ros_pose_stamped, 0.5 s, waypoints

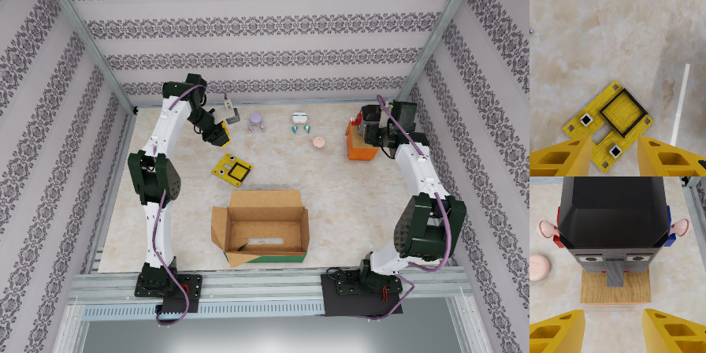R 430 -365 197, 69 -5 -72, -8 -100 -1, 37. L 437 129 185, 1 -55 -84, -96 -24 14, 29. Camera -151 2 956, 49 0 -87, -2 -100 -1
right_pose: {position: {x: 0.4304, y: -0.3645, z: 0.1973}, orientation: {x: 0.927, y: -0.038, z: 0.372, w: 0.011}}
right_gripper: {position: 0.0369}
left_pose: {position: {x: 0.4371, y: 0.1289, z: 0.1848}, orientation: {x: 0.768, y: -0.573, z: 0.177, w: 0.224}}
left_gripper: {position: 0.0290}

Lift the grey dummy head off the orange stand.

right_pose: {position: {x: 0.4670, y: -0.3678, z: 0.1555}, orientation: {x: 0.927, y: -0.041, z: 0.371, w: 0.013}}
right_gripper: {position: 0.0357}
left_gripper: {position: 0.0301}
